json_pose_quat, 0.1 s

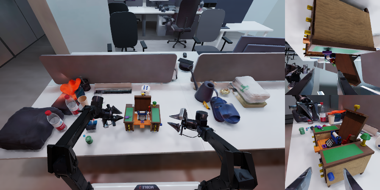R 371 -165 188, 38 91 -19, 92 -38 1, 48. L 408 155 188, 30 -71 -63, 93 38 1, 37. Camera -57 29 865, 69 -2 -72, -2 -100 1
{"right": {"position": [0.371, -0.165, 0.188], "rotation": [0.351, -0.641, -0.431, -0.529], "gripper": 0.048}, "left": {"position": [0.408, 0.155, 0.188], "rotation": [0.360, 0.506, 0.749, -0.233], "gripper": 0.037}}

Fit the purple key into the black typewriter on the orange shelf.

{"right": {"position": [0.370, -0.165, 0.188], "gripper": 0.049}, "left": {"position": [0.411, 0.147, 0.176], "rotation": [0.360, 0.507, 0.748, -0.233], "gripper": 0.036}}
